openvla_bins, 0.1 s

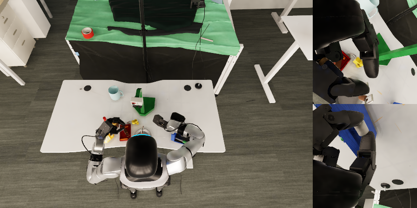R 98 126 1139, -8 49 87, 26 -83 49, 17, tips 4 71 129, 2 96 125, -44 44 62. L -189 131 1033, 90 18 39, 5 86 -51, 13, tips 18 -72 127, 17 -87 130, -33 -36 59. Camera 1157, 0 -50 -86

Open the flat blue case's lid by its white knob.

127 127 127 129 127 128 138 127 122 129 127 133 129 128 128 128 128 128 128 128 128 128 50 128 128 128 128 128 128 128 128 128
